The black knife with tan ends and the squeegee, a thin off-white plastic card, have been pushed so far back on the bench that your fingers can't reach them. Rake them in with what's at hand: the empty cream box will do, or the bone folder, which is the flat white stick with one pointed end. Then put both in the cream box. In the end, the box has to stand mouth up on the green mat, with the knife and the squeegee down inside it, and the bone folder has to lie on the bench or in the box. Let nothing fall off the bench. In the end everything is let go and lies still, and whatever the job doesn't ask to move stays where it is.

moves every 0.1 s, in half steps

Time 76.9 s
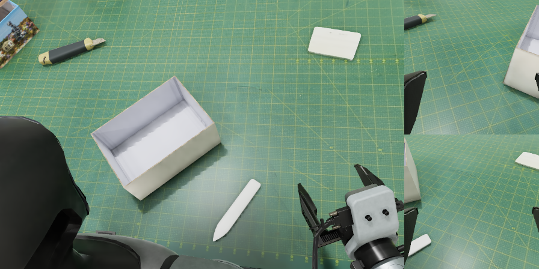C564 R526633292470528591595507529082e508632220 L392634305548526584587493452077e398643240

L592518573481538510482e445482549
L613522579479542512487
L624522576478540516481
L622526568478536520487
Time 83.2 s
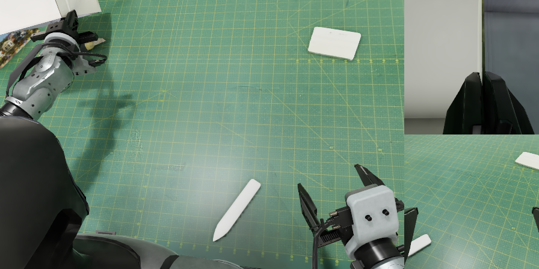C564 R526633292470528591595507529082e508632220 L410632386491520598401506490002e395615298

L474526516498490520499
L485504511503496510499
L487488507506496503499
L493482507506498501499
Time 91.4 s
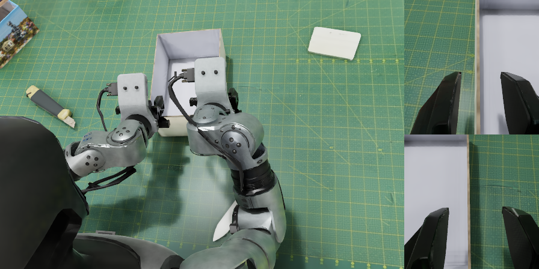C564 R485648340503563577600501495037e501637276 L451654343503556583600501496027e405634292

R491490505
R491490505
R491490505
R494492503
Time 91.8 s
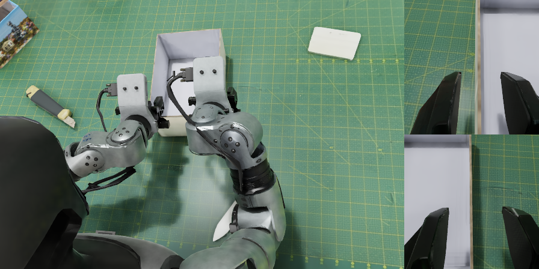C564 R485647340503563578600501496037e501637276 L451654343503556582600500496027e405634292

R496496502
R498496502
R498496502
hold
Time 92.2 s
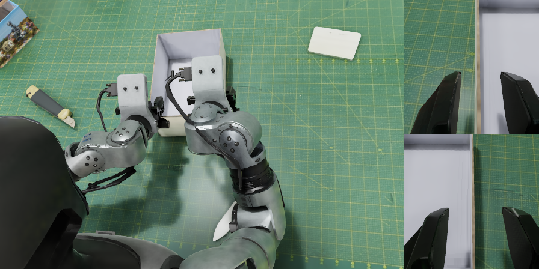C564 R484647340502563578600501496037e501637277 L451654343504557582600500495027e405634292

hold
hold
R500506500 L500494500
R500510502 L500486500
R500524502500500500492 L502468500
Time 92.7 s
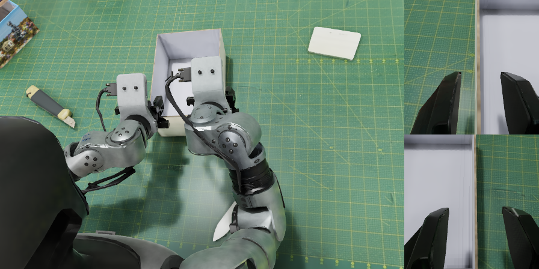C564 R484648341502562578600501497036e502637276 L451652343503556583600501495027e405633293

R502534504500500498492 L502450502
R504538504500502498490e520502484 L468446521500504498500
R503534506500502498494e517502486 L434450540502508496500
R502526504500500500495 L400474559503508494500
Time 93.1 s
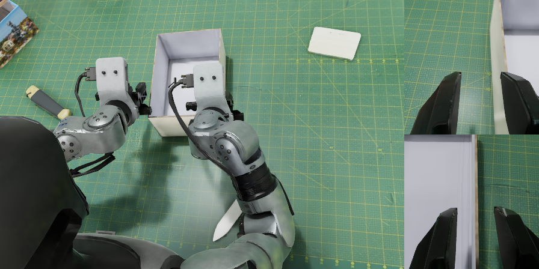C564 R484653341502562578600500497025e504638274 L442644348504555584600501494027e399628294

R500520502 L396492565503508490500
R504510500500502500476 L382516563495496491512e445484465
R504506500498502500477 L370524560491484493512e464490473
R506496501498502500490 L357522547482458496516
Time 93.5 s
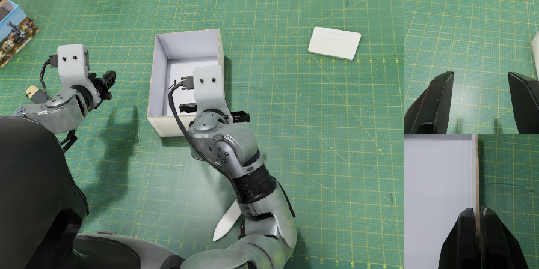C564 R483654342502562579600500497002e504638274 L422648358504558581600497498040e389624289

R506488501 L344522534474438500510
R512462505501498494500 L348524510466418495515
R513440509503494490500 L350522494463406491511
R522414522508484475499 L359520481467404485513e532504525
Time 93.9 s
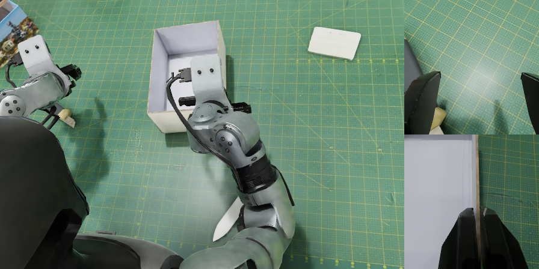C564 R485647343503561579600494501002e505634278 L397652360471572562590499544059e390622291

R535402529512476461499 L366520476471404483508e533500529
R550402541513470443499e562402548 L392524476479424488500
R552410543512466435499e573386533 L406520479487440493500
R554426545513466425499 L447522487494466495500
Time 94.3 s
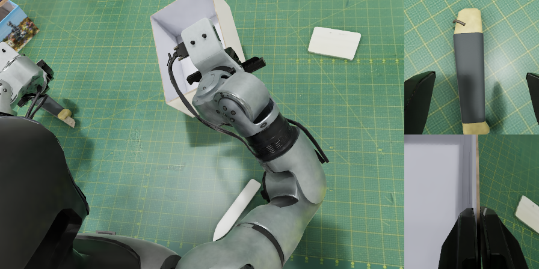C564 R492629350505551586589459519002e515618286 L380656356455581537564501577064e395622295

R552436549513468423499 L472516495498482498500
R555446553516470417499 L490504501502494500500
R555448555518472413499 L494498503
R553462555517472407499 L496494504
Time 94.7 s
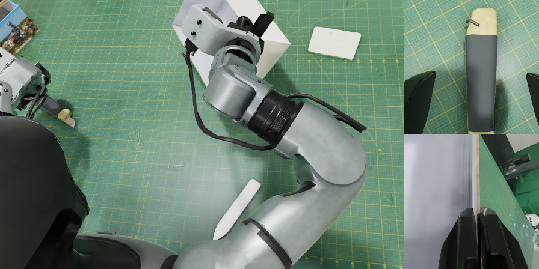C564 R500620358510541591553421530002e521600286 L379658356454582534560501580064e395622295

R561464556517476401499 L496494502
R563468556516478395499 L496494502e508504503
R563470554514482389499 L496494502e508504503
R565472552511486382499 L496496502
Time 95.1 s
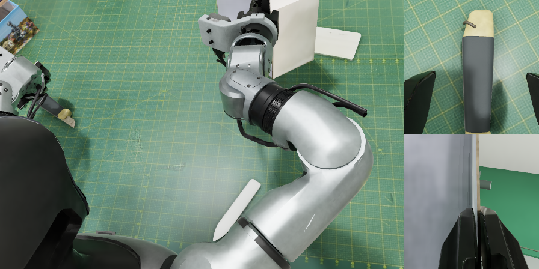C564 R508618367515528595493405529002e520593286 L378658356454582535560500580064e396623295

R568472550509490378499 L494498499
R566478548503492378499
R568482546501496378499e476514522
R562494542491496381499e474522522
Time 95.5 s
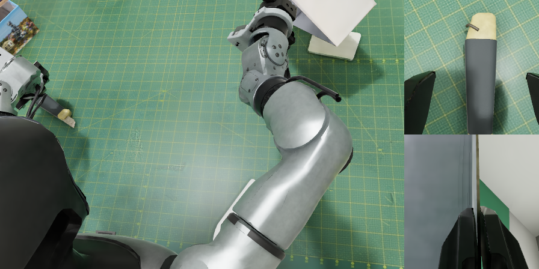C564 R516620375521518596430434528002e515594290 L378658356453581535560500580064e396623295

R565504536485496382499
R560530528477496397499
R562548520476498411499
R547556510481500440499
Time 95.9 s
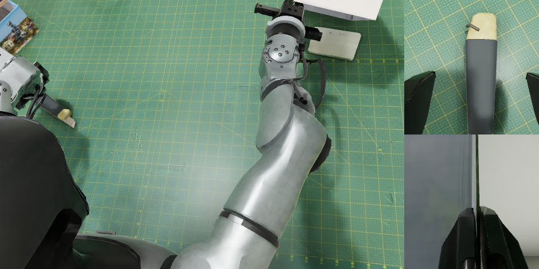C564 R523633378525522594405487528002e510601294 L378658356453581534560500580064e396623295

R536546505492500461499
R532518503504504480499
R520504504509502489499
R520492502509504495499
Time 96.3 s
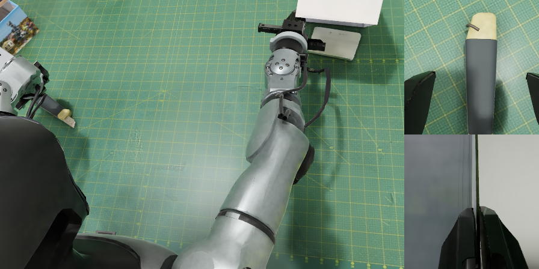C564 R524641378526522594404499526002e506610294 L378658356453581534560500580064e396623295

R518490502506504497499
R518488502504504498499
R518486502504504498499
R516486501504504498499
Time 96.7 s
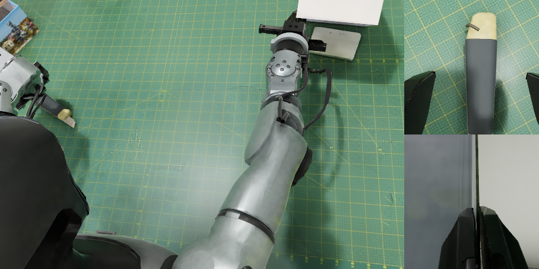C564 R525641378525521594403500526002e506611294 L378658356453581534560500580064e396623295

R516486501504504498499
R516486501504504498499
R516486501504504498499
R514486501504504498499
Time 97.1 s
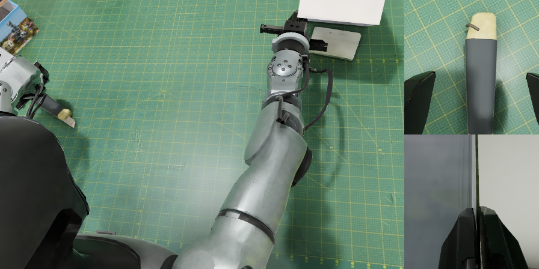C564 R525641378526521594404500527002e506611294 L378658356453581534560500580064e396623295

R510488501
R506488501
R504488500
R502490502
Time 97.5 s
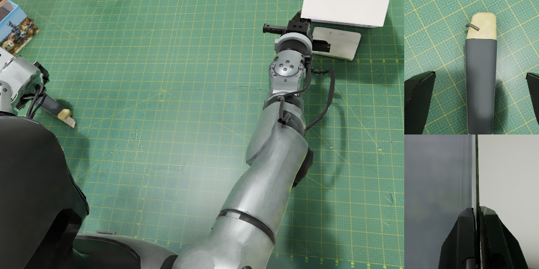C564 R527641378528521594404500528002e506611294 L378658356453581534560500580064e396623295

R498490504
R498490504
R498496502
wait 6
R500502500 L500504500
R500504500 L500508500
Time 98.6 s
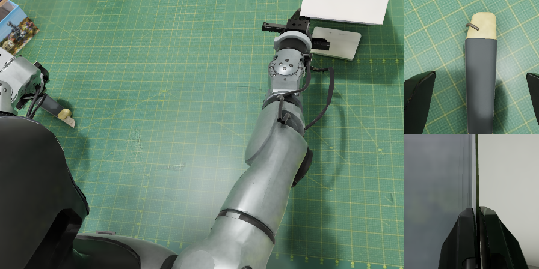C564 R526640379527520594404500528002e506611294 L378658356454582534560500580064e396623295

R500512498 L500520500
R501522494 L500530500
R501524492 L498544498498498502493
R501522490 L498550498498498502493
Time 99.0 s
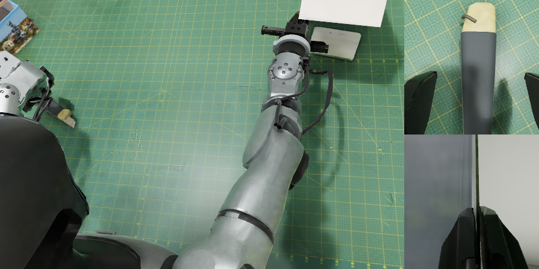C564 R526642378527519595404500527002e505613293 L379663356454582534560500580060e397624295

R499522486 L496550498500498502493
R498522482 L496548498
R496522478 L496536500500498502495
R494524475492500501499 L496526498
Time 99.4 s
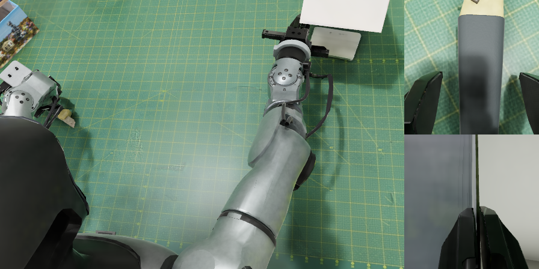C564 R526642376528517595404499528002e507612293 L379671356454582534559500581053e399626295

R492524473492498501499 L494514499
R491524471492498501499 L498506502
R489524465492494501499 L500504502500500502460
R490524461492492501499 L500500502502500502460
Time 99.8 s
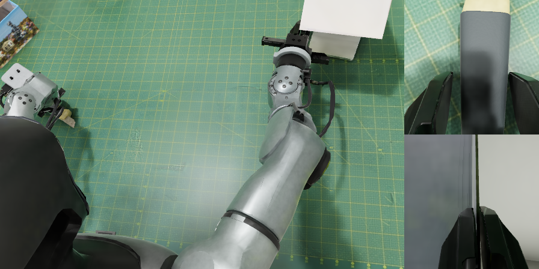C564 R526642372526517595404499527002e511607292 L378672356454582533559500581035e399626296

R490524455492488501499 L500496500500500502468
R488524451492484501499 L500490502500500502477
R489522441492480501499e547488464 L500474502500502502477
R484526436492474501499e550490458 L500458502502502502477
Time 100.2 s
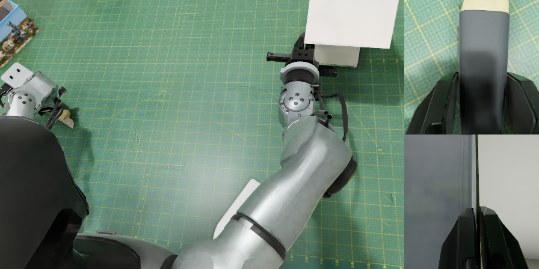C564 R527642363519518596402500519002e518603288 L378670356452582533559502581031e399626296

R487522426492468501499 L519428508504516500490
R483522422492462503499 L537416507504530502490
R490522413490460503499 L568420508506554505490
R490524409490458503499 L589434510507570507490
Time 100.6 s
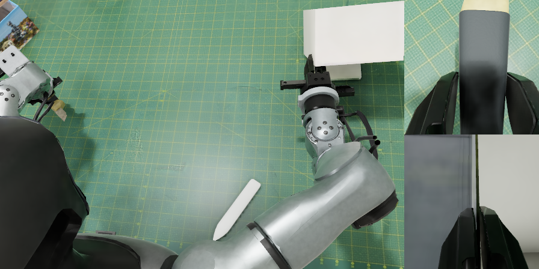C564 R528642351500519598400501500002e527601279 L385658357458580544574502567031e395625294

R497526405490456503499 L604442506513578507490
R507522404490458503499e532504435 L606442504517580508490e493514485
R512522409490460503499e526508440 L599448497520574506490e495516486
R518518417492460503499 L587450496522566504490
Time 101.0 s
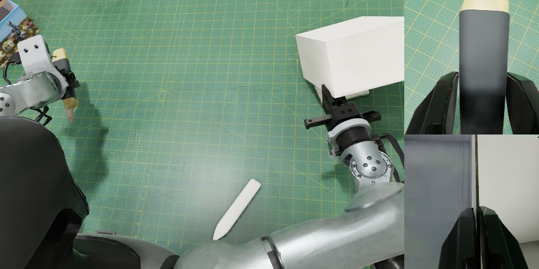C564 R531643335477521595403501476002e532600268 L403649357481574565596500527031e394627291

R521514426492464503499 L553460495520544504490
R527518424490468503499 L537472495514530501490
R532510433490478503499 L518482498508516499490
R532502441492486503499 L504490500504506500490
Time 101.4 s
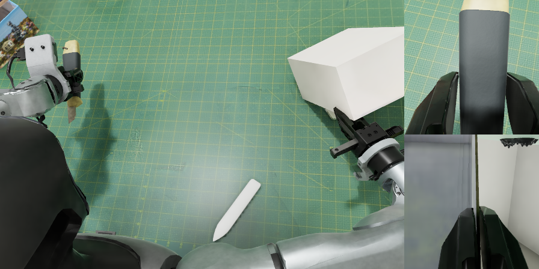C564 R535643324459522588410501457002e534602263 L409645356493568573600500510031e392627290

R517476463493496507499 L498496500e508508501
R506452482495502512499 Le510510501
R483422508503512528499
R460420520506516547499 L492496501
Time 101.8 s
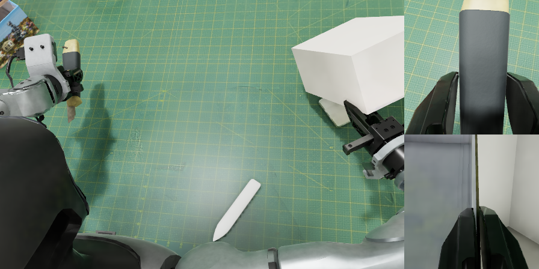C564 R536631323459517590409495459002e534595259 L409645356493568573600501509031e393628290

R439424533509522573499
R422430545514522590499
R411440552512518606499
R411440554512516612499
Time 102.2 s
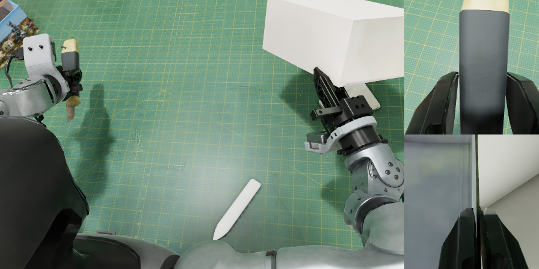C564 R523618332469491595418452469002e534592259 L409645356492568573599500510031e393628290

R413450550503508617499
R415460546497502620499e497536534
R414474538487494621499e497538530
R412472534485490621499
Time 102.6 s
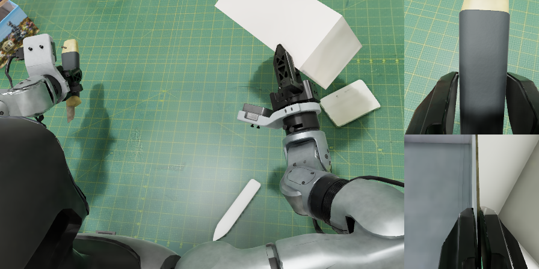C564 R511615340487480597466409477002e533597265 L409645356492568573600500510031e393628290

R415468528485488619499 Le510508501
R420482519479488619499 Le510508501
R427490509475492616499
R431494506475496614499 L496496500
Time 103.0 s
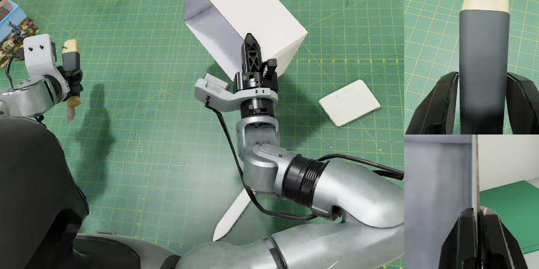C564 R499615345497490599532406491002e530604272 L409645356493568573600500510031e394629290

R434500500474502612499e471578531
R436508494472508612499e457592534
R443520487464516607499
R449530483460522603499
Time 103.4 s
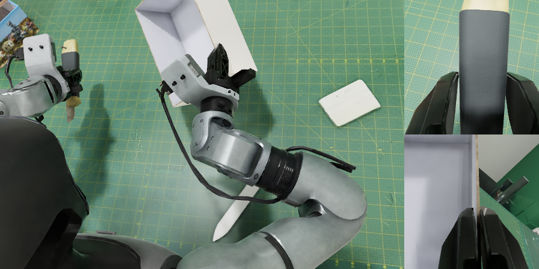C564 R487621344504513599583444504002e522618278 L409645356492568573600501510031e395629290

R454566476447528594499
R463588470440532585499
R465600469441530569499
R473602471447530555499e449552483
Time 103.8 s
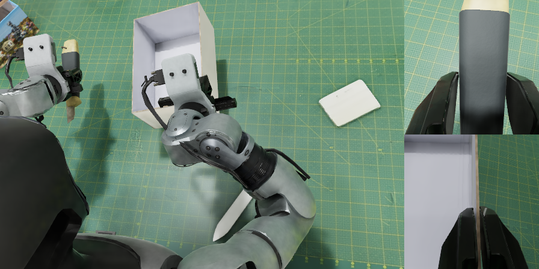C564 R479637340507550586599487500002e510630280 L409645356492568573600501510031e395629290

R482588480464522537499
R487572487480514524499
R499548494495508514499
R494536497501504510499
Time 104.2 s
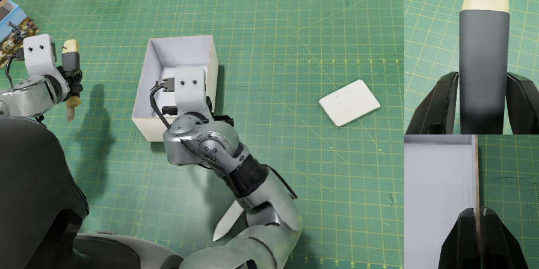C564 R478650338507563577600499493002e506635277 L409645356492568573600501510031e395629290

R494526497503502506499
R496522496
R497516494
R497512492
